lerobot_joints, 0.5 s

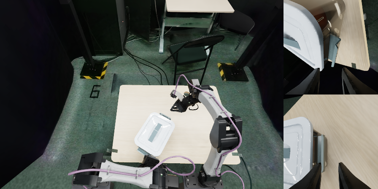R joints 7 111 93 -65 -39 -43, 375 -158 170, 1 64 -77, 79 -48 -38, 22. L joints -94 106 82 -79 -38 11, 82 7 159, 63 12 -77, -74 37 -55, 28. Camera -80 29 969, 57 1 -82, 2 -100 0
{"right_j1.pos": 6.7, "right_j2.pos": 111.2, "right_j3.pos": 93.0, "right_j4.pos": -65.3, "right_j5.pos": -39.2, "right_j6.pos": -42.6, "right_grip.pos": 25, "left_j1.pos": -94.2, "left_j2.pos": 105.6, "left_j3.pos": 82.4, "left_j4.pos": -78.8, "left_j5.pos": -38.2, "left_j6.pos": 11.5, "left_grip.pos": 32}

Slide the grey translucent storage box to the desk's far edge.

{"right_j1.pos": 6.7, "right_j2.pos": 111.2, "right_j3.pos": 93.0, "right_j4.pos": -65.3, "right_j5.pos": -39.2, "right_j6.pos": -42.6, "right_grip.pos": 24, "left_j1.pos": -95.8, "left_j2.pos": 103.5, "left_j3.pos": 81.0, "left_j4.pos": -80.9, "left_j5.pos": -40.0, "left_j6.pos": 12.3, "left_grip.pos": 31}
